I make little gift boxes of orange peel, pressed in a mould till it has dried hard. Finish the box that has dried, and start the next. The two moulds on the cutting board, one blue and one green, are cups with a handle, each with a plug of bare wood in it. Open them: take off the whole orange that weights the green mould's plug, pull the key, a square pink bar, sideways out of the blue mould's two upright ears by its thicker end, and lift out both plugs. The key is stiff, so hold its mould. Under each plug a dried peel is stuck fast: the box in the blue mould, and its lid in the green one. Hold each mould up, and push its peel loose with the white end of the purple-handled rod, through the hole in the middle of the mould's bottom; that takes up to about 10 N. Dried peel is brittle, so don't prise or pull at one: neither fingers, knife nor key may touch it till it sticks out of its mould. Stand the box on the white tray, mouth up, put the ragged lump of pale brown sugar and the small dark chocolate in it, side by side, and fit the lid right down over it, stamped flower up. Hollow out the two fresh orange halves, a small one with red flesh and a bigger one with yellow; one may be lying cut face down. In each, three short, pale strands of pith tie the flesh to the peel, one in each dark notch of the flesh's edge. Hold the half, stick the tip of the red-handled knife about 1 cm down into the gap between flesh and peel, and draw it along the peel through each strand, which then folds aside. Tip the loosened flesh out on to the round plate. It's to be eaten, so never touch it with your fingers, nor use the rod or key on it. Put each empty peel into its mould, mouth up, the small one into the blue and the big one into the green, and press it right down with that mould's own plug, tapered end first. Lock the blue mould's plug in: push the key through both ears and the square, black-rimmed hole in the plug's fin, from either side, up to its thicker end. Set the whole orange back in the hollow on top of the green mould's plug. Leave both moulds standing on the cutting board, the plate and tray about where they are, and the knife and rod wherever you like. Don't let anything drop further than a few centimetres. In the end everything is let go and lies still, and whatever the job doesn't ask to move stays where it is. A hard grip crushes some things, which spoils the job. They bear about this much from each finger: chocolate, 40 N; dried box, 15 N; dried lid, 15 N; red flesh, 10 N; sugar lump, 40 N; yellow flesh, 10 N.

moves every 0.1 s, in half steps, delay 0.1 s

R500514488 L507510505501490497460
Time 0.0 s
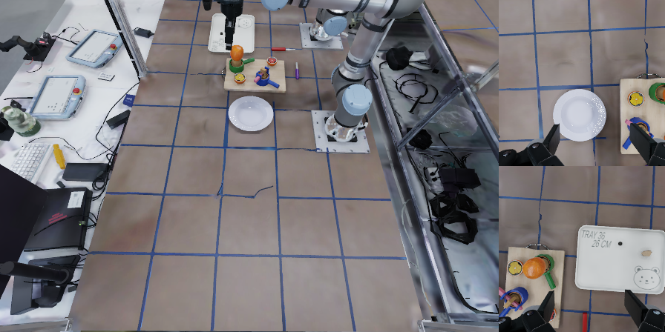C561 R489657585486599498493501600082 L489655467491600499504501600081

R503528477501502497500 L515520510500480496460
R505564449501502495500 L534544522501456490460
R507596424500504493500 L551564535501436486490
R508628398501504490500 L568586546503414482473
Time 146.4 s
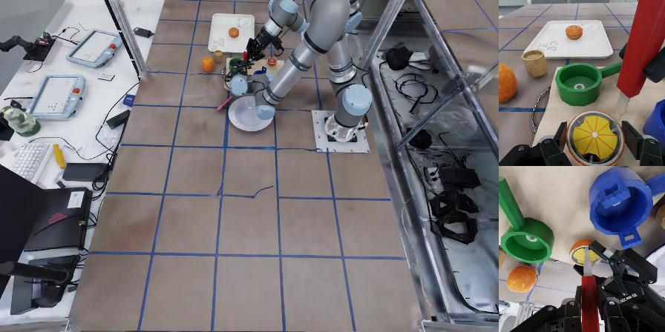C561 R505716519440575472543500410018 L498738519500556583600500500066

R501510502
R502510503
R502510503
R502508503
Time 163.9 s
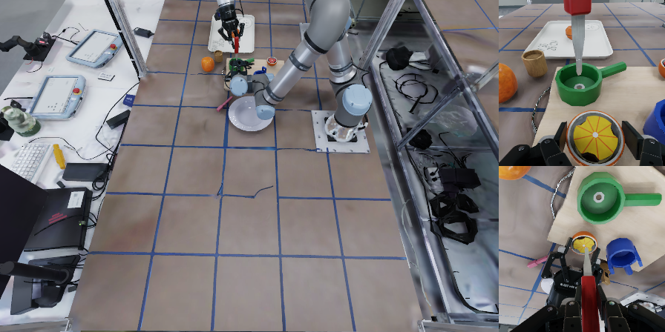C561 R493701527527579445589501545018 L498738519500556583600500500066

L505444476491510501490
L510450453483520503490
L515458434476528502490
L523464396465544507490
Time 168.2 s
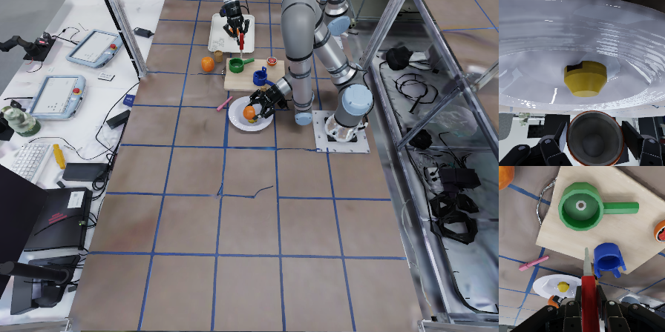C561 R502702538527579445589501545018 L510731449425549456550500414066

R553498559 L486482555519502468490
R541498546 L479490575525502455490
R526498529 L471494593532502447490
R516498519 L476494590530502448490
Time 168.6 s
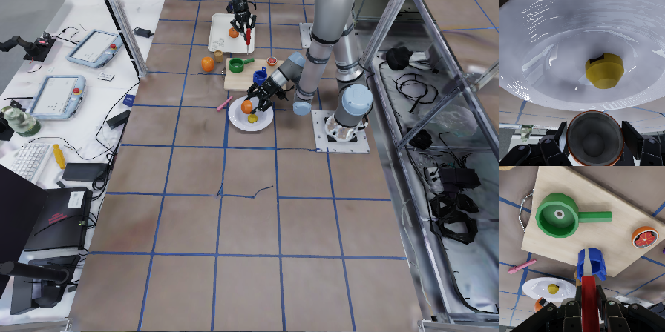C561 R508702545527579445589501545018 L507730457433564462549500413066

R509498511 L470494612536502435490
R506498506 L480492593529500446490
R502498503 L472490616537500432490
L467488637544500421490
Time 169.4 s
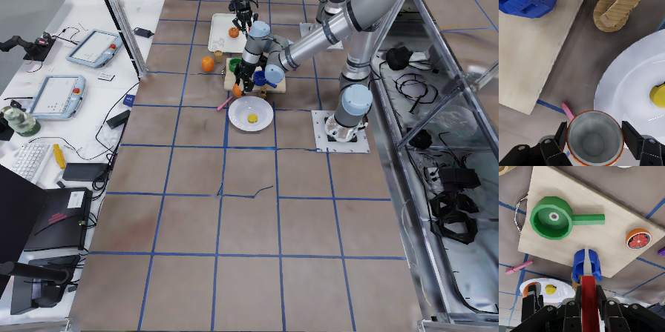C561 R510701547527579445589501545018 L497729488485599492547500412066

R498498497 L451476698562500383490
R498498497 L449476699562500383490
L448476690559500387490
L449476682558500392490
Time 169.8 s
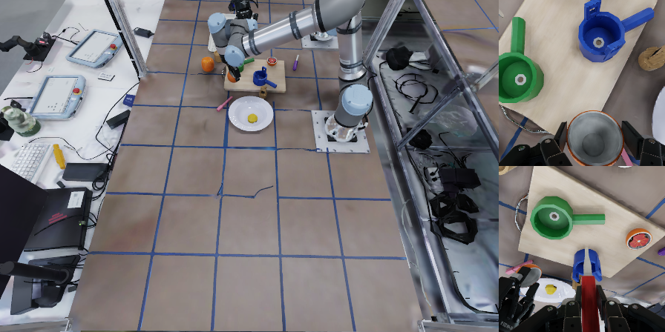C561 R510701547526580445589501545018 L491727512533593517546499411066

L455478661551500405490
L460482641544500417490
L468486609535500436490
L475490584526500450490
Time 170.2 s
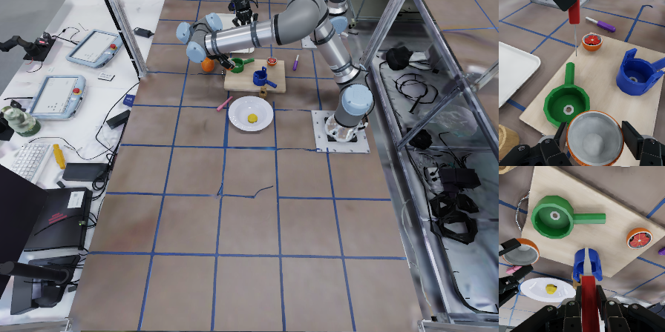C561 R509701546526580445589501545018 L486725531566568533546500411066

L485494553516500468490
L490496531510500481490
L496498516506500490490
L498498508
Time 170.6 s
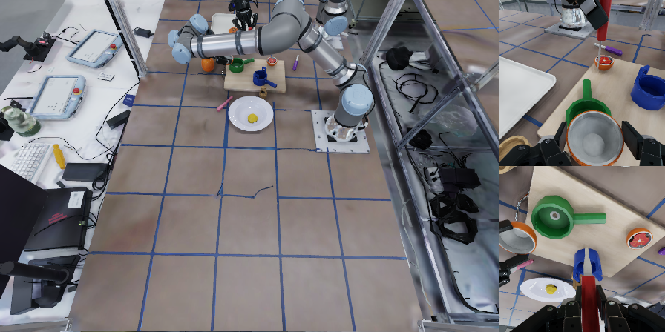C561 R509701546527579445589501545018 L484725537574556537546500411065

L498498504
hold
hold
hold
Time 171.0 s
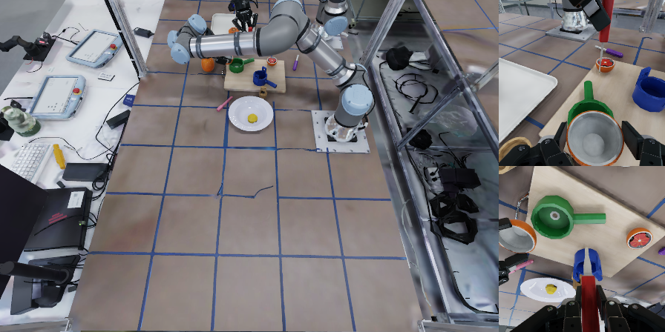C561 R509701546527579445589501545018 L484724538574555538545500411065

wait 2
L513504506
L526506513
L548510523
L566510534
L569514536
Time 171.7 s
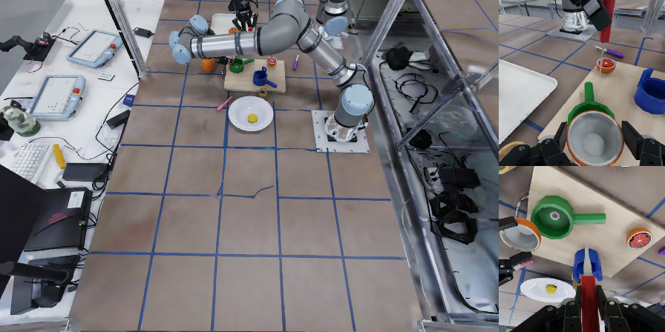C561 R509701546527579445589501545018 L487726540574555538546500411065

L568516534
L552524525
L536532518
L522536510
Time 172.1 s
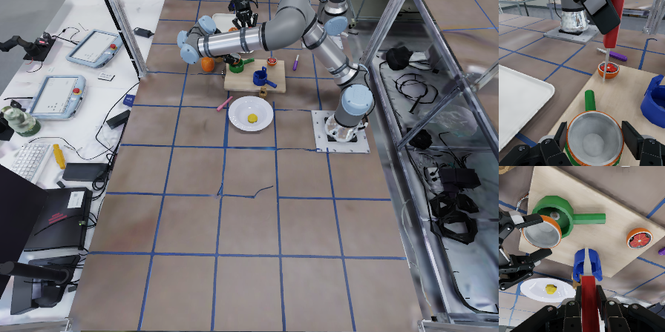C561 R509701547527579445589501545018 L494728543574555538546500411065

L512538505
L506528503
L503522501
L503514501500500500514
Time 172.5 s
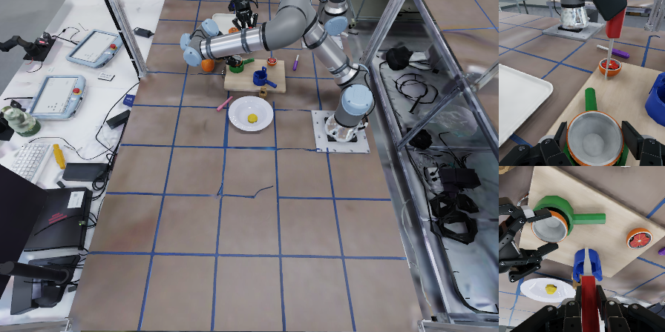C561 R509701547527579445589501545018 L495732544574555538546500411065

L503508501500500500509
L503504501500500500509
L503504501500500500509
L503502501499500498508
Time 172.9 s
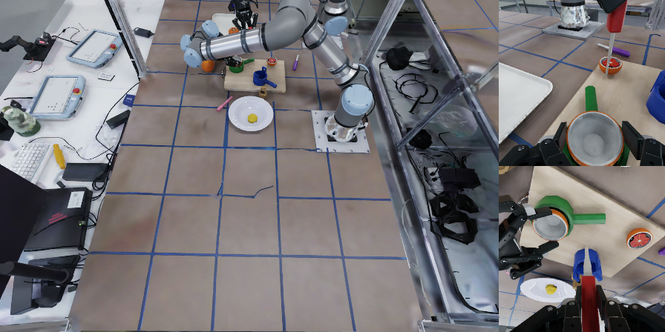C561 R509701547527579445589501545018 L496733544574555538546500411076

hold
hold
hold
hold
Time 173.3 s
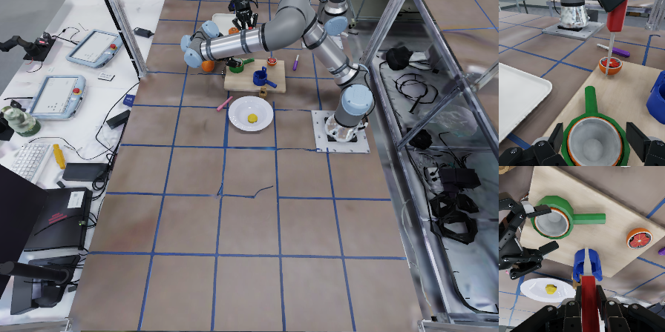C561 R509701547527579445589501545018 L496733544574555538546500411074

hold
L495482496
L490466494
L490448487501496502500
L491434480501492502500
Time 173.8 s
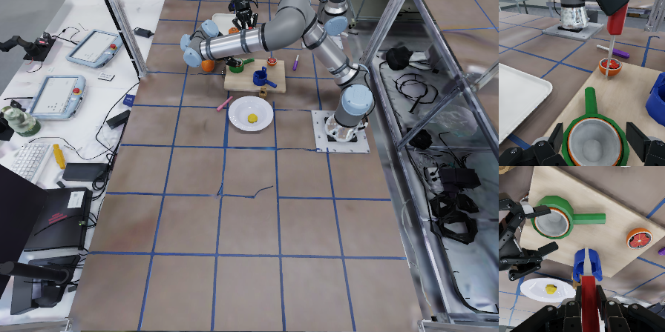C561 R509701547527579445589501545018 L496731544575555538546499411074

L506436471500484504500
L523444464499476503500
L553456448498460504500
L577462434496448505500
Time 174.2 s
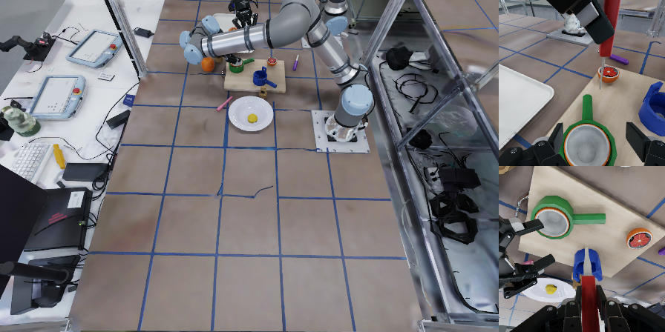C561 R509701547527579445589501545018 L497724540571556543552500415074

L599468428496436505500
L615472426495428507500
L626482446494422506500
L635490466494418506500
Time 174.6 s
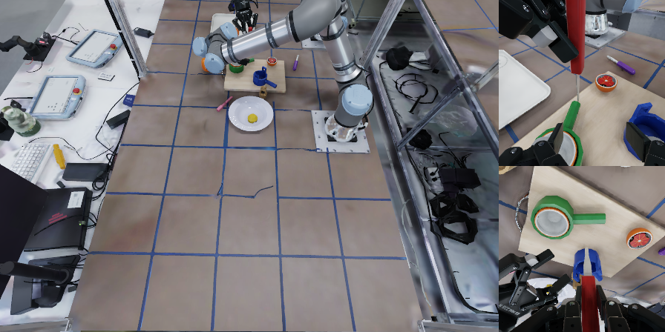C561 R509701547527579445589501545018 L508720532556558559573499432074

L635504502494418506500
L634514531494418506500
L629526564495420503500
L627532588495422503500
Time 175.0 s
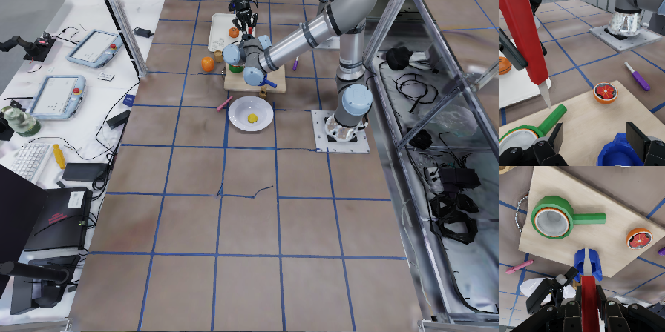C561 R509701547527579445589501545018 L523722533531562572592499461074

L620532595497430502500
L611530595497436502500
L593524580498446501500
L575518565498456501500
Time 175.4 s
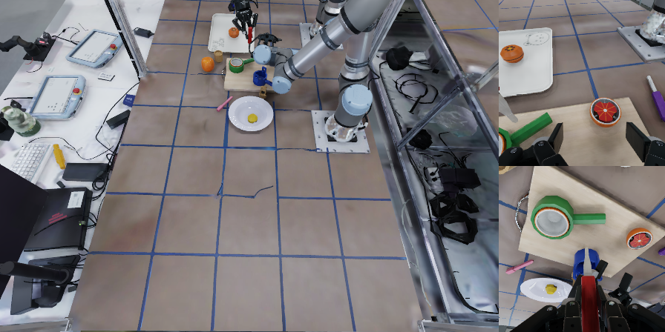C561 R509701547527579445589501545018 L536726544510564576599500487074

L552510542500470500500
L533506525500482500500
L519502512500492500500
L510502506
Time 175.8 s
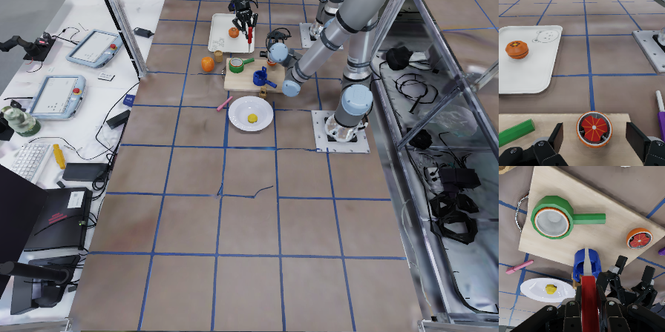C561 R509701547527579445589501545018 L542727549501564577600500499074

L505500501
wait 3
L502516508
L502530515
L502552527
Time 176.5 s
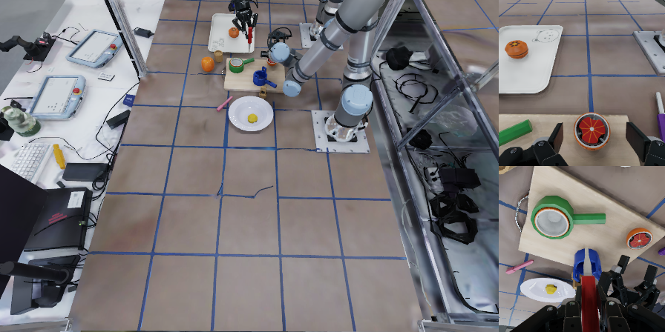C561 R509701547527579445589501545018 L542728549500564577600500500074

L502570536
L500568535
L500564532
L500546523
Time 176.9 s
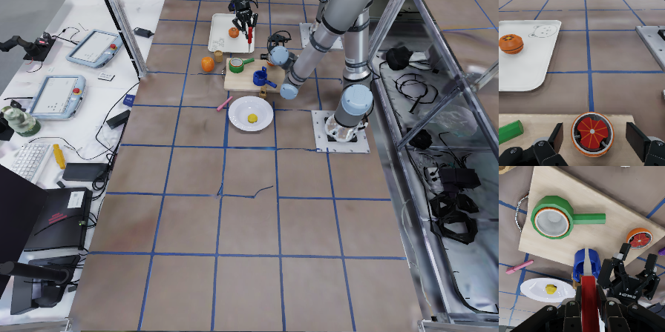C561 R509701547527579445589501545018 L543736553501564577600500500074

L499530514
L498516508501498502460
L498508504501498502460
L499502503500498500460
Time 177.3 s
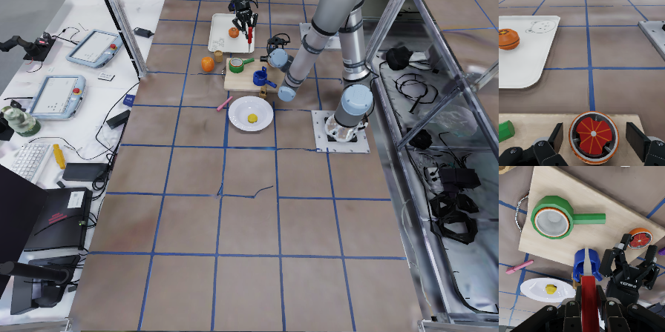C561 R509701547527579445589501545018 L543739555500564577600500500074

L498498501
L500498500500500500460
L500498500500500500460
L500498500500500500460
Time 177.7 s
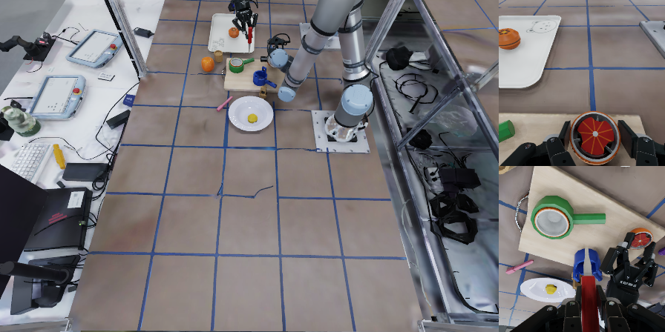C561 R509701547527579445589501545018 L543739555500564577600500501058

L500498500500500500460
R519504501502504499490
R536508502502508499490
R581516504502522499490
R619522505500532500490
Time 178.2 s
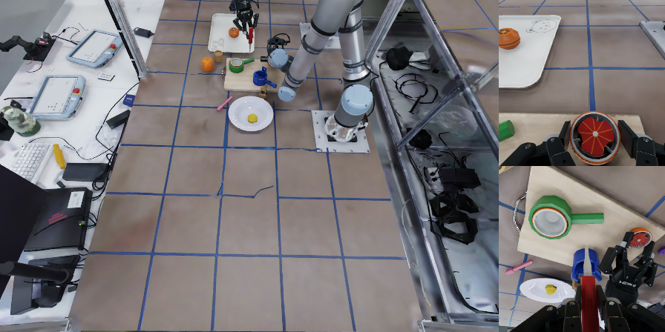C561 R512702547526580445590501543018 L543739555500564577600499501058

R650528508500542500490
R669532508500548500490
R659532507499544498490
R645530506499540498490
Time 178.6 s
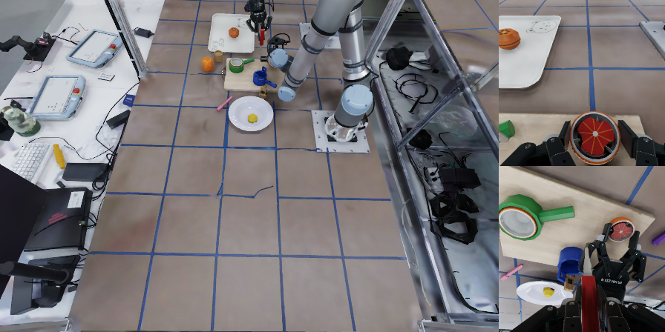C561 R530704547516580442596501527018 L543739555500564577600500501058

R611536505499530498490
R583542503500524500490
R552548502500514500490
R531552501500508500490
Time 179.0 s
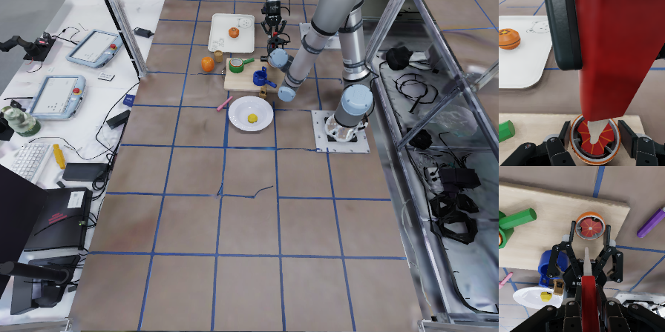C561 R543709548509580440599500514018 L543739555500564577600500501058

R517540502
R508528502
R504518502
R503510501
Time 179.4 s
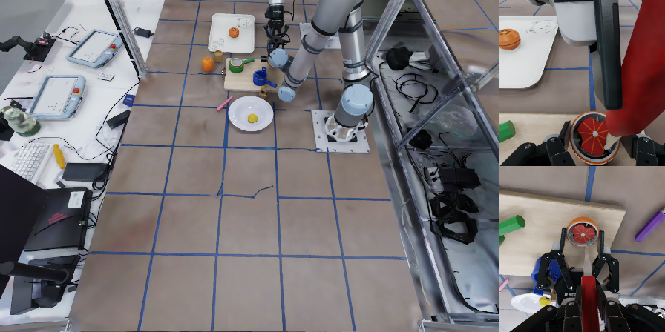C561 R545713548507580440599500513018 L543739555500564577600500501058

R500506500
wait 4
R501504502
R501504502
R502506503
R500506504
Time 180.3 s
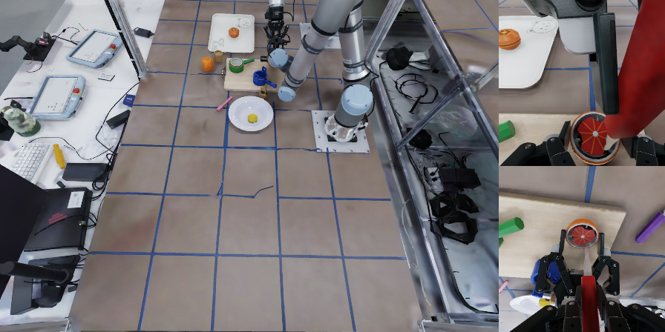C561 R545714548508580440599500513018 L543739555500564577600500501058

R501506506
R500506507
R499506505
R500506504
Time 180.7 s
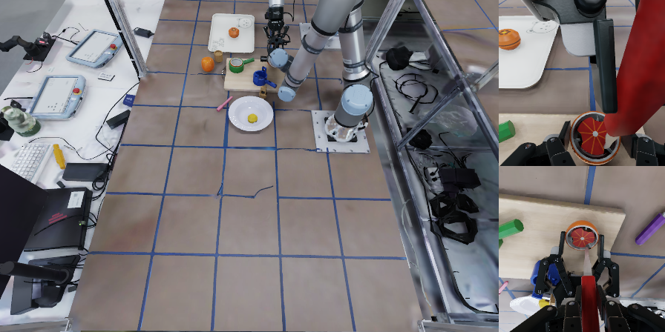C561 R545715549508580440599500513018 L543739555500564577600500501058

R499506503
R501508502
R501508502
R501508502
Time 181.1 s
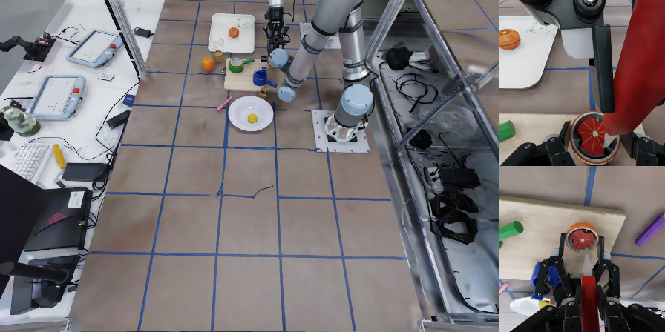C561 R545715549508580440599500513018 L543739555500564577600500501058

R500508500
R500508500
R501508502
R500500500
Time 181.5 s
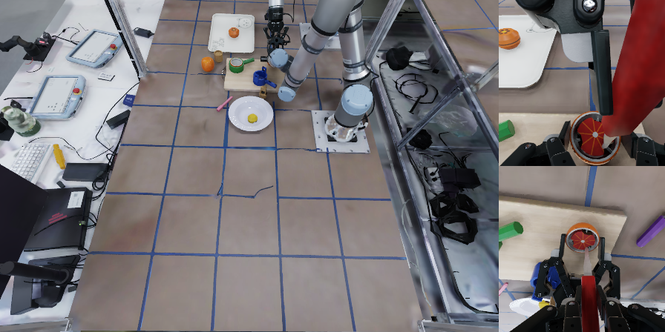C561 R544716549507579440599500513018 L543739555500564576600499501058

hold
hold
R500496500
hold
R502490499
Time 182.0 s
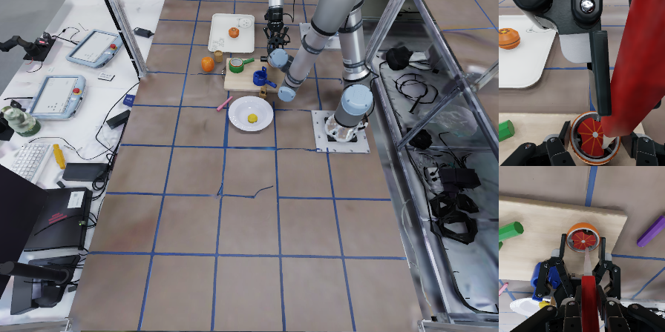C561 R544716549508579440599500513018 L543739555500564577600499501058

R502482499
R502484496505500501490
R503490494509502504490
R503494494508502502490
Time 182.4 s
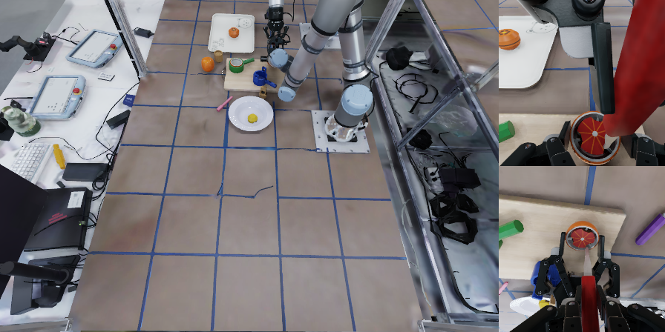C561 R545714549508580441599500513018 L543739555500564577600500500058

R502496496508502502490
hold
hold
hold
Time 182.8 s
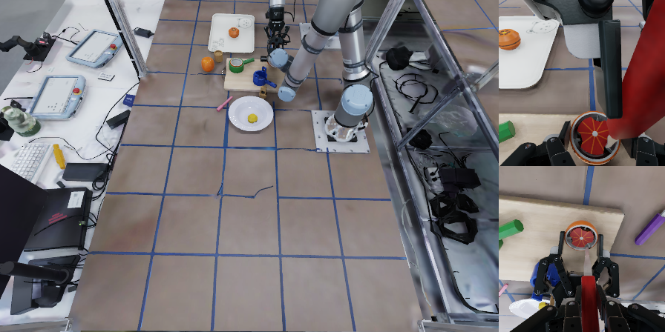C561 R545714548507582443599500512018 L543739555500564577600500501058

hold
hold
hold
hold
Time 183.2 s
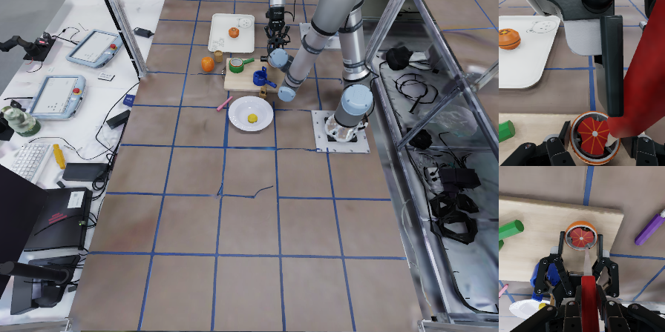C561 R545714548506582443599501512018 L543739555500564577600500501058

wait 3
R500504500
R499506498
R499508498
R499510498
R500510500
R502510499
R502510499
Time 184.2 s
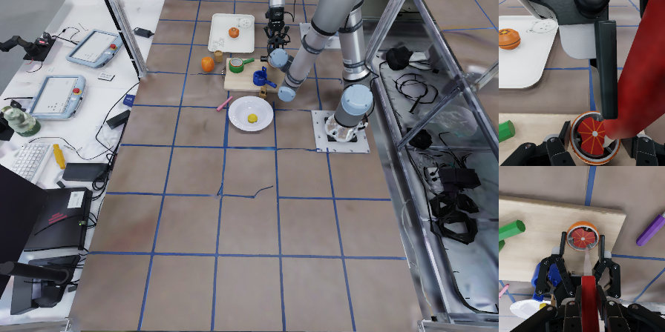C561 R545715548506582443599501512018 L543739555500564577600500501058

R502510499
R502510499
R502510499
R502510499
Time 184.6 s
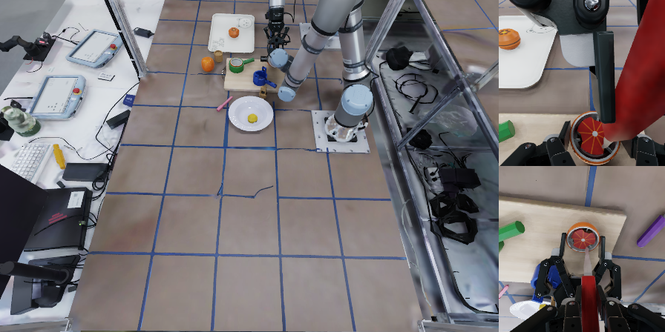C561 R544716548506582443599501512018 L543739555500564577600500501058

R502510499
R503510501
R500500500
hold
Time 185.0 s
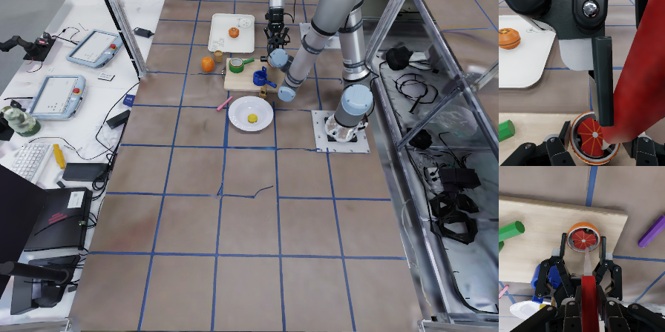C561 R544716548506582443599501512018 L543739555500564576600499501058

hold
hold
R500492500
R500486500
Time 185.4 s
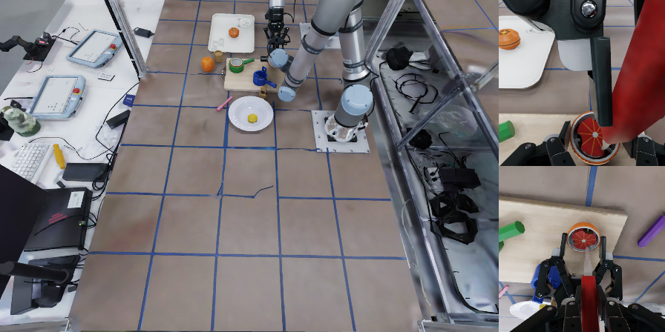C561 R544716548506582443599501512018 L543739555500564577600500500058

R503486501
R505490501
R505494501
R503498501
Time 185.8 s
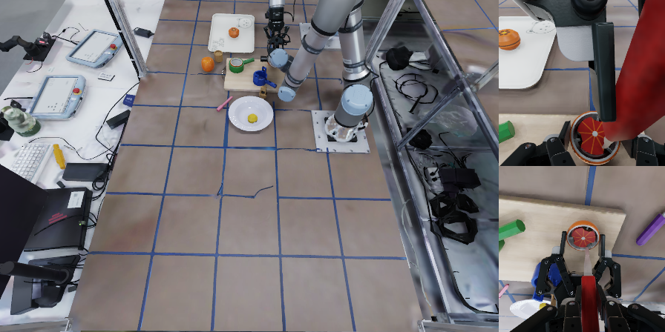C561 R545714548506582443599500512018 L543739555500564577600500500058

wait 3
R501502502
R501504502
R499506503
R499508503
R499510503
R499508503
R501508502
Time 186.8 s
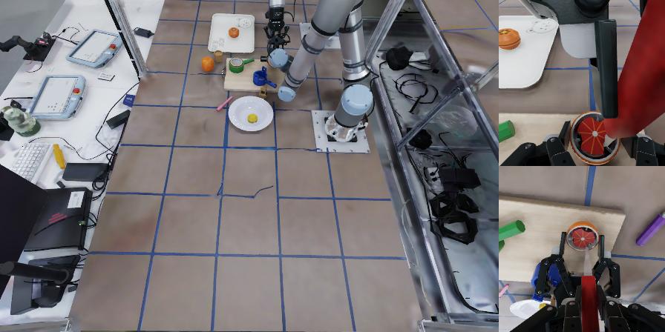C561 R545715548506582443599501512018 L543739555500564577600500501058

R501508502
R500510500
R500510500
R500510500
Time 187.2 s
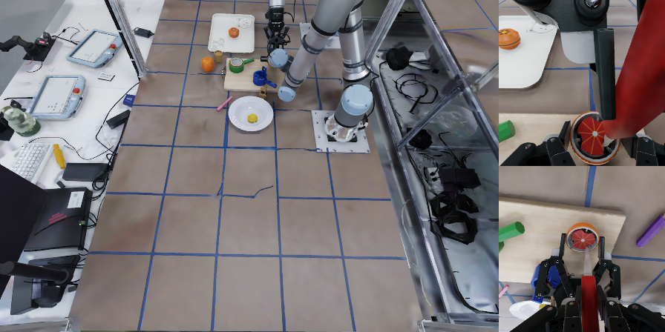C561 R545715548506582443599501512018 L543739555500564577600500501058

R500510500
R503510501
R500500500
hold
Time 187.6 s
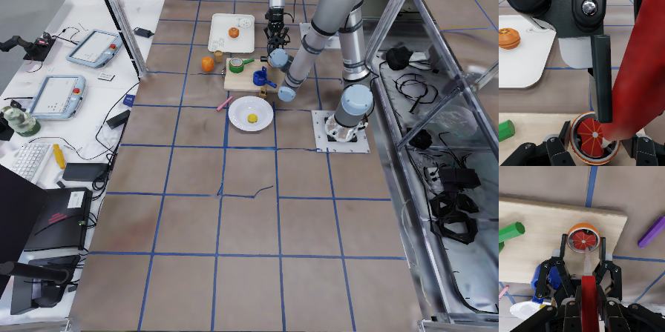C561 R544716548506582443599501512018 L543739555500565576600499501058

hold
R500496500
hold
R500490500
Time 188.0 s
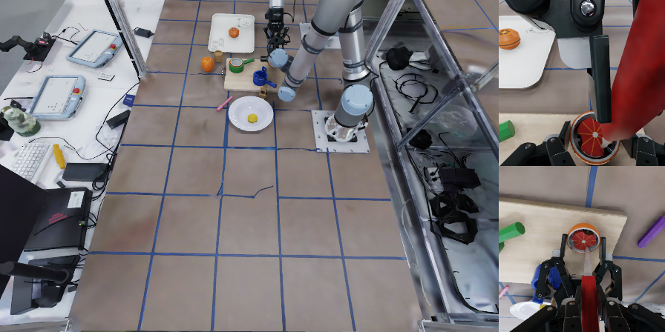C561 R544716548506582443599501512018 L543739555500564577600500500058

R502484499
R503486498
R506490499501498502490
R504494500
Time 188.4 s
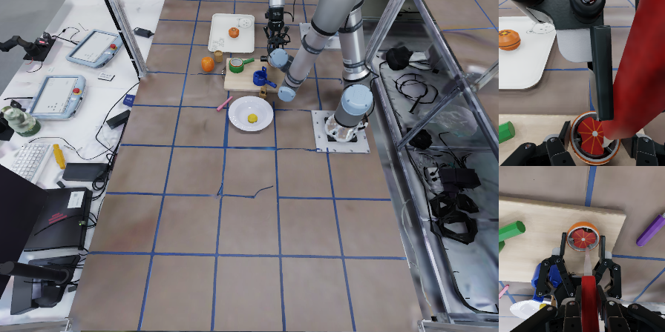C561 R544714548506582443599500512018 L543739555500564577600500500058

R504496500
hold
hold
hold
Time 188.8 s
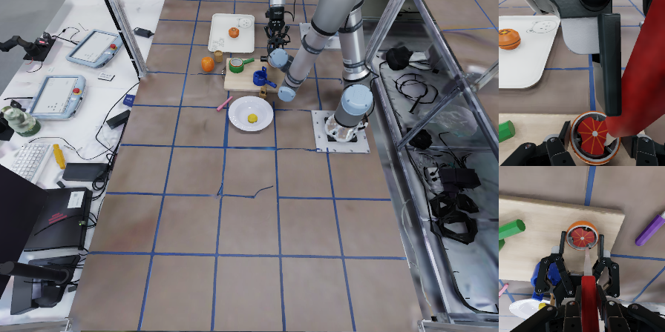C561 R545714548506583444599501513018 L543739555500564577600500501058

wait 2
R499502498
R499504498
R499506498
R498510501
R500510500
R500512500
R500510500
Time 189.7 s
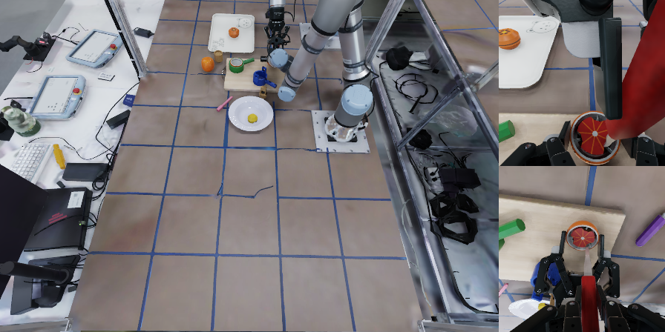C561 R545714548506583444599501513018 L543739555500564577600500501058

R500510500
R500508500
R500510500
R500510500
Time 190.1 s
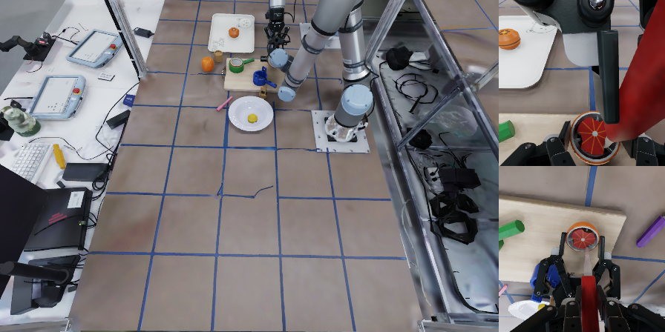C561 R545715548506583444599501513018 L543739555500564577600500501058

R500510500
R500510500
R500510500
R500500500
